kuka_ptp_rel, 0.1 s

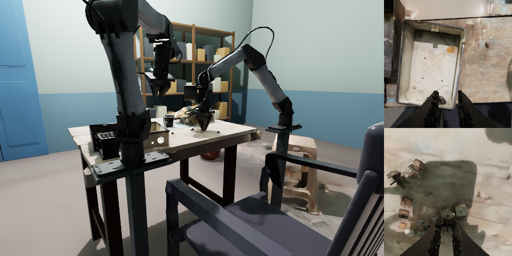R joints 56 127 95 -58 -1 45, 233 -52 15, -1 0 -100, 18 -98 0, 14. L joints -53 77 70 -69 -16 -47, 203 215 185, 36 -1 -93, -6 -100 -1, 22. Camera -519 575 245, 78 -58 -23, -59 -81 0

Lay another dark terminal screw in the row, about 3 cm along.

R: PTP_REL {A1 -0.01, A2 -0.80, A3 1.30, A4 -1.97, A5 0.04, A6 0.00}
R: GRIP(0.0)
L: GRIP(20.9)
